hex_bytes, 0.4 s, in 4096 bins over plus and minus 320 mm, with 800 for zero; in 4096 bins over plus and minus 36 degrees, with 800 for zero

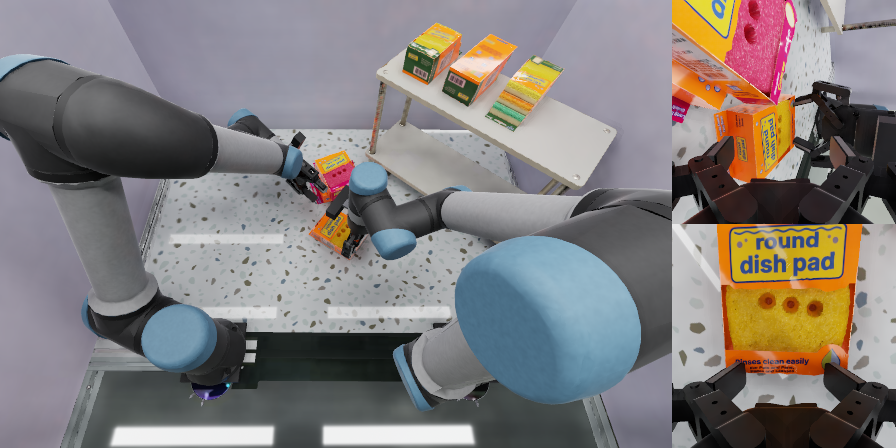R 69 809 388, 0 100 -1, 55 0 84, 72. L -44 754 506, 73 44 -53, 35 -90 -26, 85. Camera 852, 0 88 48, 100 0 0

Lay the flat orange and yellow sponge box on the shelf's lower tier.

7948037FF7FF8027FD272800800800800800800000
